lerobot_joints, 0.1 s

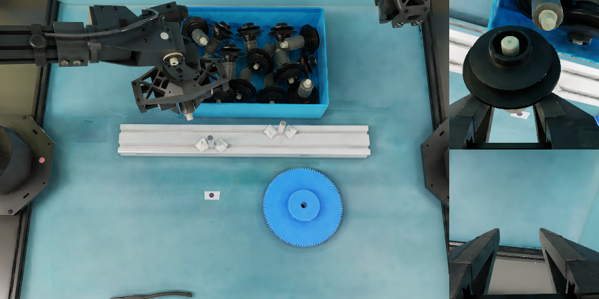R joints -49 -4 19 0 76 -57, 250 -256 179, 0 1 -100, 99 13 1, 34. L joints 14 10 13 -1 68 -92, 93 92 119, 0 1 -100, 29 -96 -1, 24. Camera -184 3 801, 27 3 -96, 1 -100 -2
{"right_j1.pos": -49.1, "right_j2.pos": -4.1, "right_j3.pos": 18.6, "right_j4.pos": 0.0, "right_j5.pos": 75.6, "right_j6.pos": -57.1, "right_grip.pos": 55, "left_j1.pos": 14.4, "left_j2.pos": 9.8, "left_j3.pos": 12.9, "left_j4.pos": -0.7, "left_j5.pos": 67.8, "left_j6.pos": -92.0, "left_grip.pos": 38}

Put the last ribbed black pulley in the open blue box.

{"right_j1.pos": -49.7, "right_j2.pos": -3.7, "right_j3.pos": 18.9, "right_j4.pos": -0.1, "right_j5.pos": 75.8, "right_j6.pos": -57.7, "right_grip.pos": 56, "left_j1.pos": 19.5, "left_j2.pos": 21.5, "left_j3.pos": -6.4, "left_j4.pos": -0.6, "left_j5.pos": 74.8, "left_j6.pos": -110.6, "left_grip.pos": 0}
